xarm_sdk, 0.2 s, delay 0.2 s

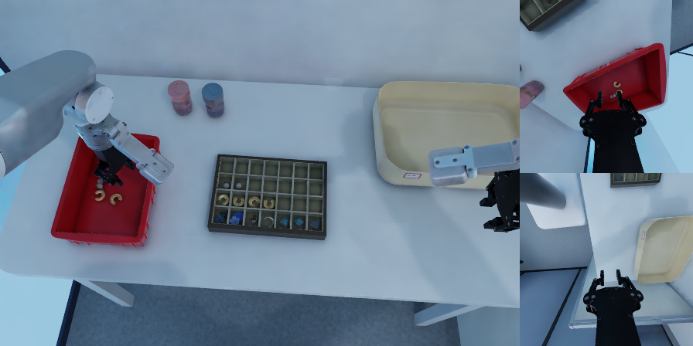R 383 -294 269, 0 -1 -100, 100 2 0, 30. L 475 345 111, 0 3 -100, -92 38 2, 34. Camera 122 37 862, 45 4 -89, 9 -100 0
right.set_servo_cartesian([382.9, -294.1, 268.6, -179.9, 0.3, 91.0])
right.set_gripper_position(357)
left.set_servo_cartesian([474.5, 345.0, 111.2, 179.1, 1.5, -112.7])
left.set_gripper_position(406)

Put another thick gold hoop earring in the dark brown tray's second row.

right.set_servo_cartesian([382.9, -294.1, 268.4, -179.8, 0.3, 91.0])
right.set_gripper_position(361)
left.set_servo_cartesian([456.0, 387.0, 109.8, 179.6, 0.2, -107.5])
left.set_gripper_position(409)
